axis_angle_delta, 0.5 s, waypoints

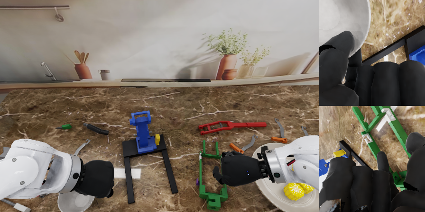R 421 -227 59, 21 -3 -98, -16 -99 0, 40, tips -4 -122 203, 10 -171 195, -25 -133 94, -8 -135 88, 8 -125 80. L 345 175 65, -19 29 -94, 49 -80 -35, 1, tips 5 146 191, 8 147 180, -23 131 94, -13 128 84, 4 124 76. Camera 160 -10 625, 69 0 -73, 0 -100 0

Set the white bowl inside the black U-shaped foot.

right position: 0.0 0.0 0.0; rotation: -0.94 -0.05 -0.34 0.1; gripper: 4.4; thumb: 0.0 0.0 0.0; index: 0.0 0.0 0.0; little: 0.0 0.0 0.0
left position: 9.8 -15.6 1.1; rotation: -0.06 -0.12 0.99 8.9; gripper: 0.0; thumb: 0.0 0.0 0.0; index: 0.0 0.0 0.0
